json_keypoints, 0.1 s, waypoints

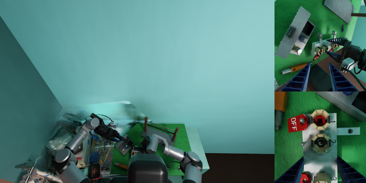R 329 -7 113, 4 34 -94, 100 -9 1, 64. L 399 167 243, -6 -68 -73, 4 -73 68, 41. Camera -65 0 1267, 71 3 -71, 2 -100 -2
{"right": {"points": [324.8, -47.4, 226.3, 287.2, -3.2, 113.2, 370.9, -10.5, 113.7]}, "left": {"points": [405.8, 248.8, 330.9, 399.9, 144.7, 264.0, 397.3, 189.7, 222.3]}}

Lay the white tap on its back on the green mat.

{"right": {"points": [324.7, -46.3, 210.3, 307.5, -4.2, 97.2, 350.4, -7.9, 97.5]}, "left": {"points": [411.1, 259.2, 328.3, 397.7, 150.4, 270.3, 399.3, 192.5, 224.4]}}
